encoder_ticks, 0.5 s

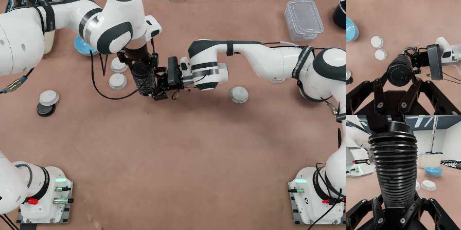R joints -6 95 79 -99 56 186 -151, 409 151 80, -1 97 -26, 100 1 -1, 84. L joints -43 6 -2 -120 0 125 -32, 406 146 220, 0 0 -100, -20 -98 0, 73. Camera -97 15 1034, 36 1 -93, 0 -100 -1
1984,3128,2946,926,2688,4161,330,84,1562,2116,2031,680,2049,3472,1682,73

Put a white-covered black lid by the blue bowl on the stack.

1984,3128,2946,926,2688,4161,330,73,1563,2124,2031,686,2045,3474,1685,89
